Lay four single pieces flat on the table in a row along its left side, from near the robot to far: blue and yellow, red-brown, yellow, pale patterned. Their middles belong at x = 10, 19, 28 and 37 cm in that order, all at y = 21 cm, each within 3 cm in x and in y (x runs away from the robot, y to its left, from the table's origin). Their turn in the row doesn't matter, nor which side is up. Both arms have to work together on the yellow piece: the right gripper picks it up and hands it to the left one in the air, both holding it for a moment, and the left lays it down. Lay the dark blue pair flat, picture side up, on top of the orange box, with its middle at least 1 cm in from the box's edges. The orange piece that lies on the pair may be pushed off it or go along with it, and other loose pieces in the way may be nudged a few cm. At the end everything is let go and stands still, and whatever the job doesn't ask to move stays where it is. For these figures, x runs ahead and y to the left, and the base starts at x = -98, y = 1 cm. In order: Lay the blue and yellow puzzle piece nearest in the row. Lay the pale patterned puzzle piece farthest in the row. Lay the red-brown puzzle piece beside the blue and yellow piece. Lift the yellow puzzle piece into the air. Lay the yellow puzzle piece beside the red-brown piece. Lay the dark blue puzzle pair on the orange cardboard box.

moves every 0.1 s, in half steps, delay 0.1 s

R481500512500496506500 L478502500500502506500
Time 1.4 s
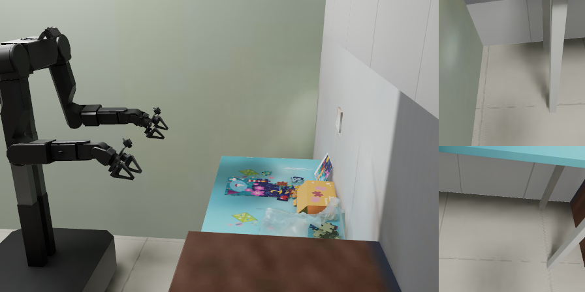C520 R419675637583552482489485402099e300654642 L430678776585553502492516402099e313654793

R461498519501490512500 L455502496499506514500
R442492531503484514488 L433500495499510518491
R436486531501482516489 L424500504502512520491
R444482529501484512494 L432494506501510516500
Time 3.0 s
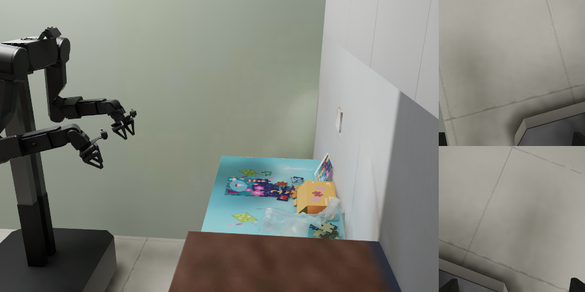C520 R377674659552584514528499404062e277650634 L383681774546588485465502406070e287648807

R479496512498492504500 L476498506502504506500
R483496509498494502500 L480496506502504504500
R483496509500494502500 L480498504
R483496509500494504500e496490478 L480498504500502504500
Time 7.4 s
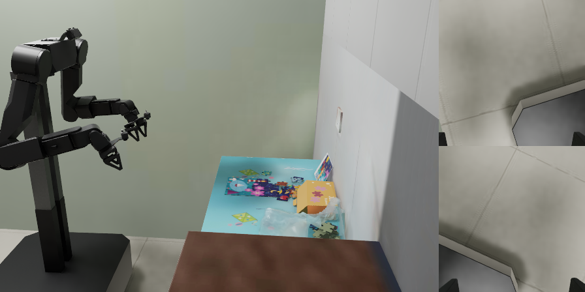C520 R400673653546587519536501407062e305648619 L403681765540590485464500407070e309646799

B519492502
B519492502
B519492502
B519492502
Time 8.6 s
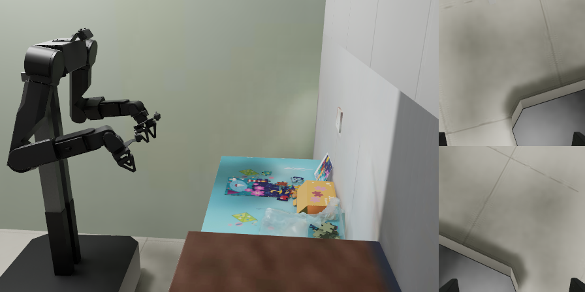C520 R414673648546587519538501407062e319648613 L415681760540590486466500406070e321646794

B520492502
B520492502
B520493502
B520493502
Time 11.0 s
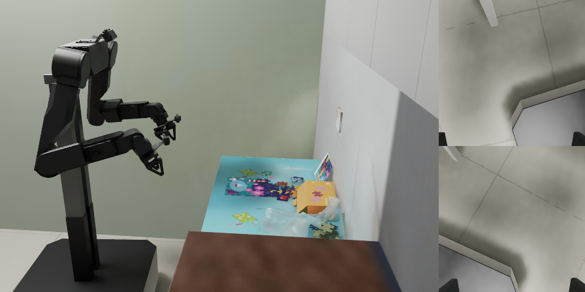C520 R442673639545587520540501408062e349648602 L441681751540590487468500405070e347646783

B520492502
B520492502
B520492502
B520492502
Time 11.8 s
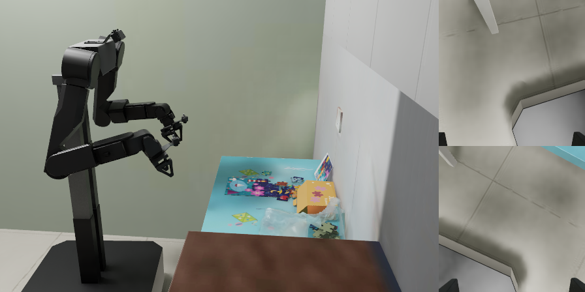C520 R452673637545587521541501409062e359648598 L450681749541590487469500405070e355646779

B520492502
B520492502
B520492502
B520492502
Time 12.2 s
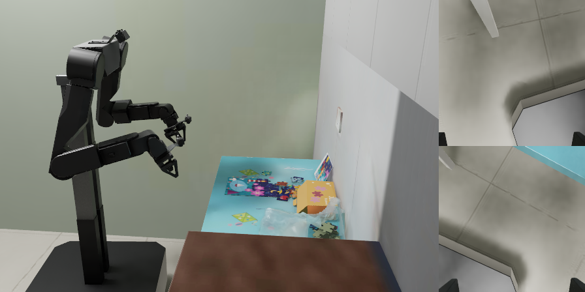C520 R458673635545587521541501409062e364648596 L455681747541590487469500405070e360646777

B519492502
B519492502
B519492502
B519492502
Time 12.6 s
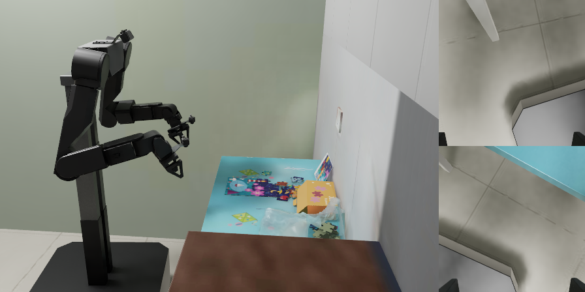C520 R462673634545587521541501409062e369648595 L459681746541590487469500405070e364646775

B520492502
B520492502
B520492502
B520492502
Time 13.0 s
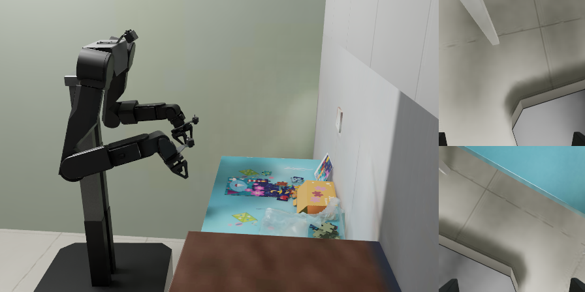C520 R467673633545587521542501409062e374648593 L463681745541590487470500405070e368646774

B519492502
B519492502
B519492502
B519492502
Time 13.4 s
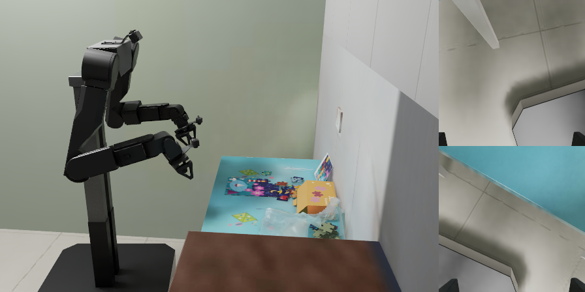C520 R471673631545587521542501409062e379648591 L467681743541590488470500405070e372646772

B519492502
B520492502
B520492503
B520492502
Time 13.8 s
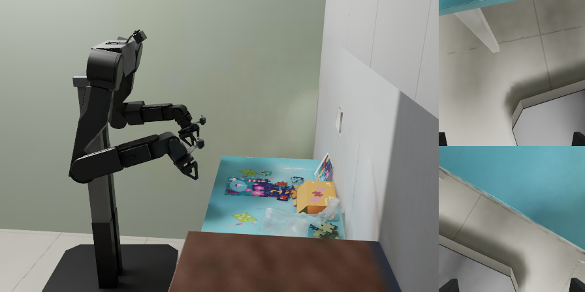C520 R477673630544587522542501409062e384648589 L472681742541590488471500404070e377646770

B520492502
B519492502
B519492502
B519492502
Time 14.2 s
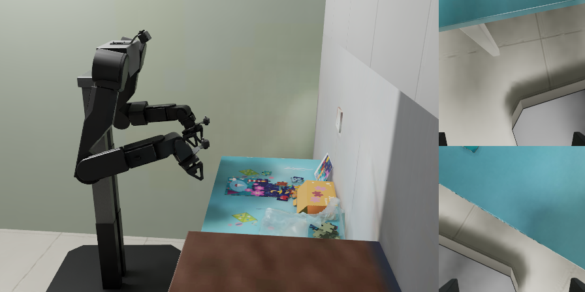C520 R482673629544587522543501410062e389648588 L477681740541590488471500404070e382646769

B519492502
B519492502
B520492502
B520492502
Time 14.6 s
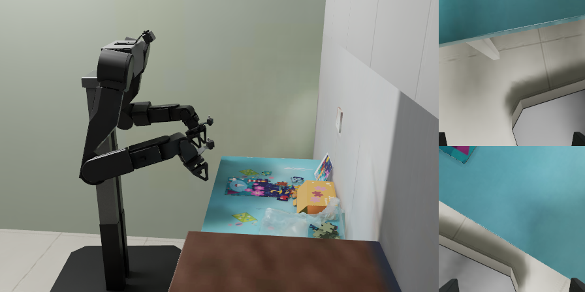C520 R487673627544587522543501410062e394648586 L481681739541590488471500404070e386646767

B520492502
B520492503
B519492502
B519492502
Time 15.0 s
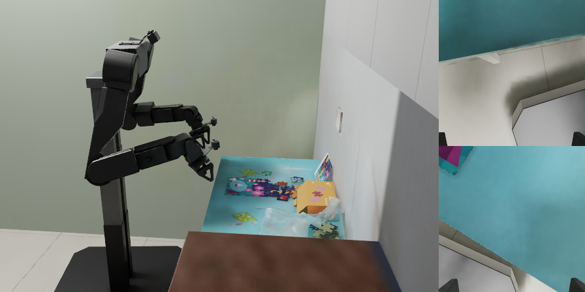C520 R491673626544587522543501410062e399648585 L485681738541590488472500404070e390646765

B519492502
B519493502
B519493502
B520492502
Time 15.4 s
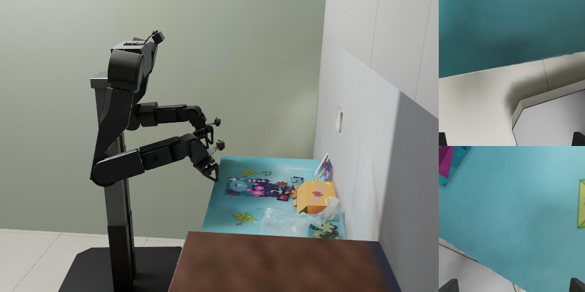C520 R496673625544587522544501410062e404648583 L489681737541590488472500404070e394646764

B520492502
B520492502
B520492502
B519492502
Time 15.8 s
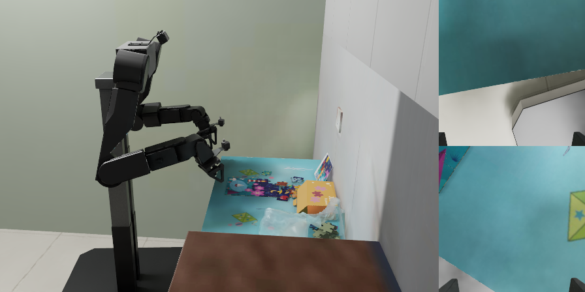C520 R501673624544587523544501410062e410648581 L495681736541590489473500404070e399646762

B519492502
B519492502
B519492502
B519492502
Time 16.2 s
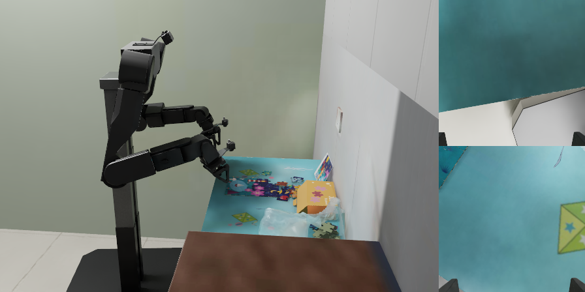C520 R506673623544587523545501410062e415648580 L499681734541590489473500404070e403646760

B519492502
B520492502
B520492502
B520492502
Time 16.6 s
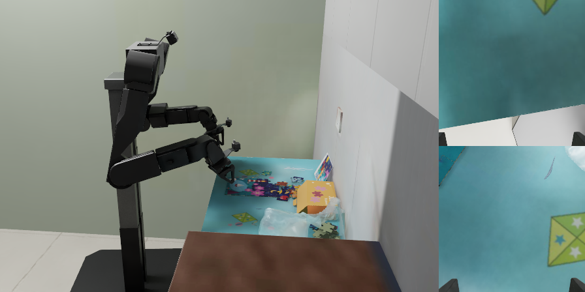C520 R511673622544587523545501411062e419648579 L503681733541590489473500404070e407646759

B520492502
B519492503
B519492503
B519492502
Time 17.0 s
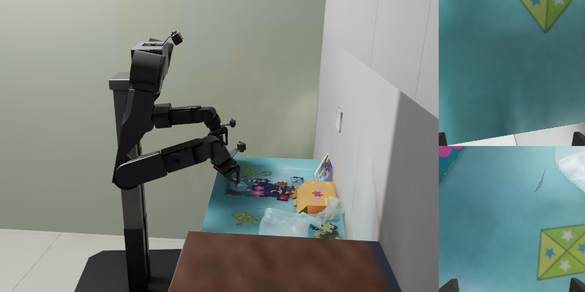C520 R516673620544587523545501411062e424648577 L507681732541590489474500404070e411646758

B519492502
B519492502
B520492502
B520492502
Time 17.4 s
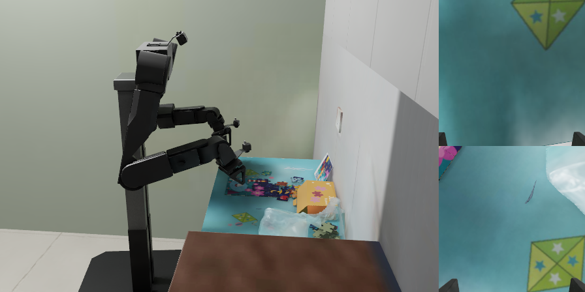C520 R520673619544587523546501411062e429648576 L512681731541590489474500403070e416646756

B520492502
B520492502
B519492502
B519492502
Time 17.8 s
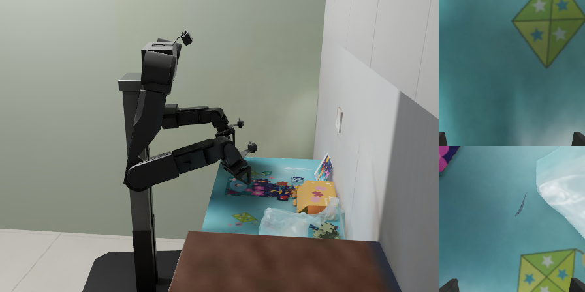C520 R526673618544587523546501411062e435648574 L517681730541590489475500403070e421646754

B519492502
B519492502
B519492502
B519492502
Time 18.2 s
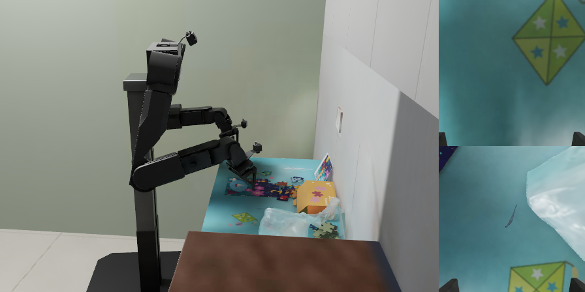C520 R530673617543587524546501411062e439648573 L521681729541590490475500403070e424646753

B519492502
B520492502
B520492502
B520492502
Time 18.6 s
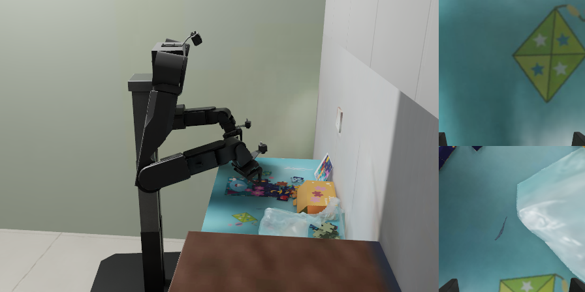C520 R535673616543587524547501412062e444648571 L525681728541590490475500403070e429646751

B520492502
B519492502
B519492502
B519492502
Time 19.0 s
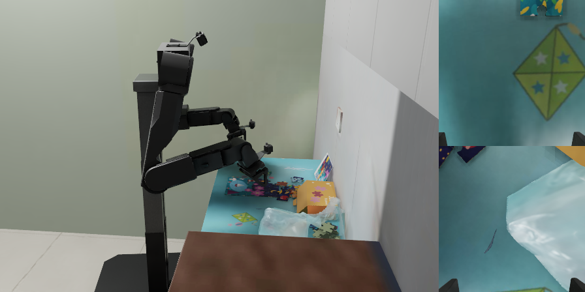C520 R540673615543587524547501412062e450648570 L530681727541590490476500403070e433646750

B519492502
B519492503
B519492503
B519492502
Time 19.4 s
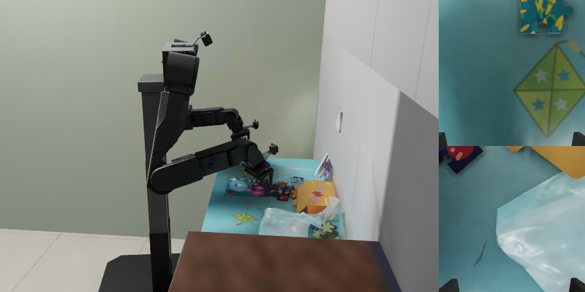C520 R545673614543587524548501412062e455648568 L534681726541590490476500403070e437646749

B520492502
B520492502
B520492502
B520492502
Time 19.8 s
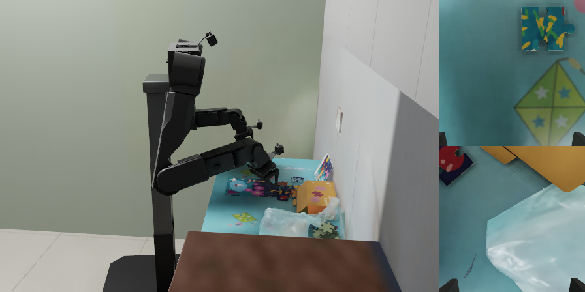C520 R550673613543587524548501412062e460648567 L538681724542590490477500403070e442646747

B519492502
B519492502
B519492502
B519492502
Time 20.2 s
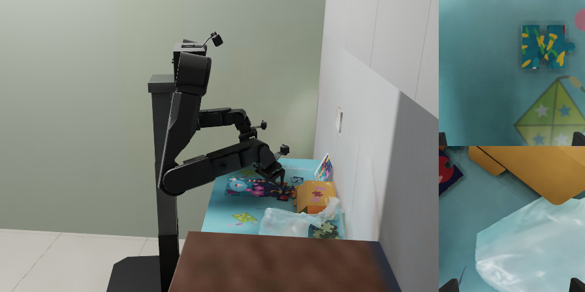C520 R555673612543587524548501412062e465648566 L543681723542590490477500403070e446646746

B519492502
B519492502
B519492502
B520492502
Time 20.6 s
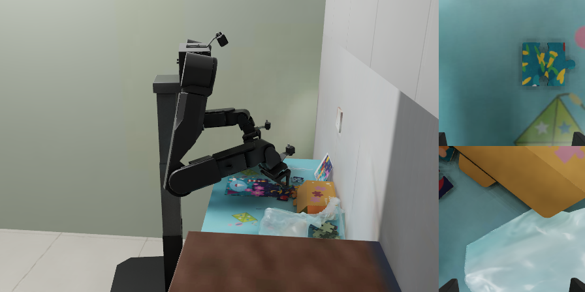C520 R560673611543587525549501413062e470648564 L548681722542590491477500403070e451646744

B515494502
B510496501
B506497501
hold
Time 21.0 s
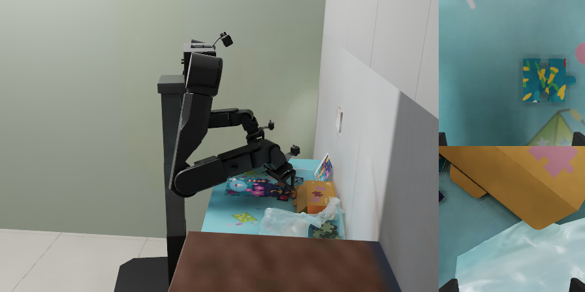C520 R563673610543587525549501413062e473648564 L551681722542590491478500403070e454646743

hold
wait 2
L500510496502500506500
L501518490503500512500
L506530480504502522500
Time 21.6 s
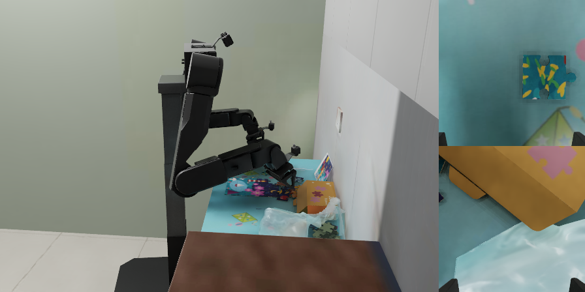C520 R563673610543587525549501413062e474648564 L549683722537592492477501403070e456646743

L510538471504502526500e560516497
L515544465506500529500e571516496
L507550468509502535500
L508548471506502531500
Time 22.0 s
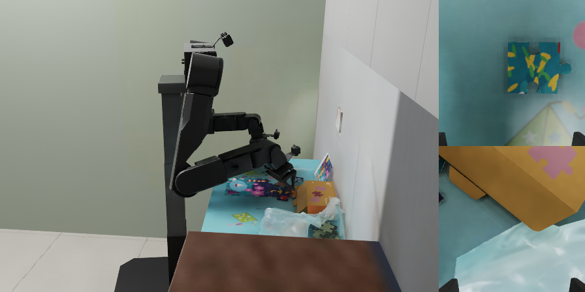C520 R563673611543587525549501413062e474648564 L550690717516599497477501403070e466648743

L511544469504502526500
L503530482503500516500e553486534
L504520500505506510500
L499522508505500510500
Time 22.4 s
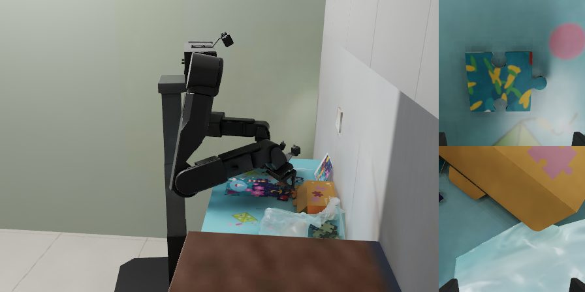C520 R563673610543587525549501413062e474648563 L551696713504600499477500403070e476649744

L504526496502500506500
L504522498
L500520502e518488524
L500518500e522486528
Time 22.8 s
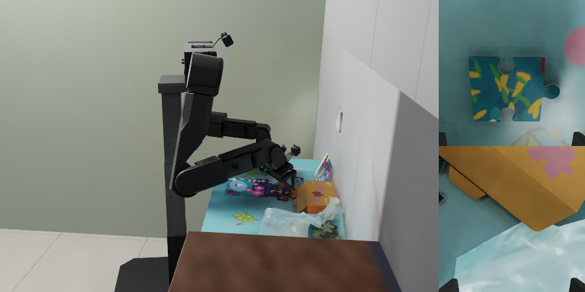C520 R563673610543587525549501413062e474648563 L551700711501600498478498402070e478648746

L501516512506504502500
L503516510
L502516502
L502508500e515492515
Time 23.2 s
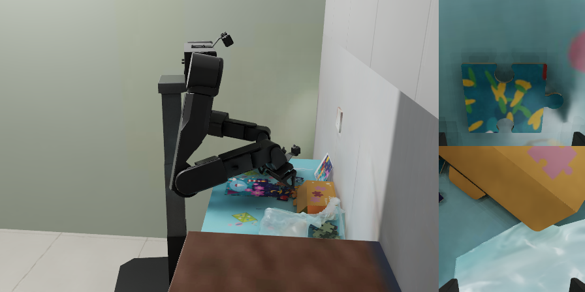C520 R563673610543587525549501413062e474648563 L551703712500600500477500403070e481647748

L504504500e515490515
L505500508
L505500510
L504500506
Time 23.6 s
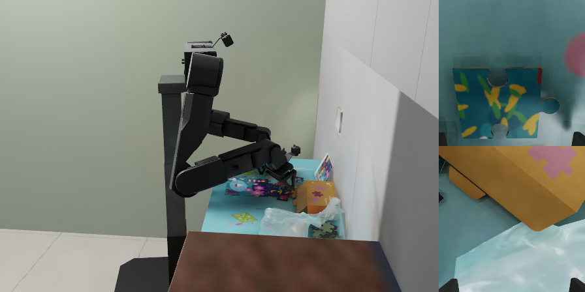C520 R563673610543587525549501413062e474648563 L551703711500600499476499403070e482646749

L504500506
L504500506
L502502504
hold
